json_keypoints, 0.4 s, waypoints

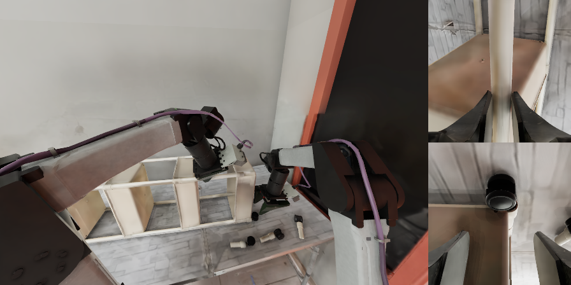R 366 -134 71, 1 15 -99, -98 -20 -4, 54. L 308 73 262, 43 -26 -86, -90 -18 -40, 15. Camera -83 10 557, 92 8 -39, 7 -100 -3
{"right": {"points": [364.1, -151.4, 189.5, 401.8, -126.1, 72.4, 329.3, -141.0, 69.3]}, "left": {"points": [256.1, 104.5, 365.2, 292.4, 70.3, 254.6, 324.0, 76.6, 268.7]}}

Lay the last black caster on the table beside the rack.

{"right": {"points": [362.5, -137.3, 131.2, 400.1, -108.4, 14.9, 327.3, -123.3, 11.4]}, "left": {"points": [256.1, 104.4, 365.2, 299.2, 71.7, 257.7, 317.2, 75.3, 265.7]}}
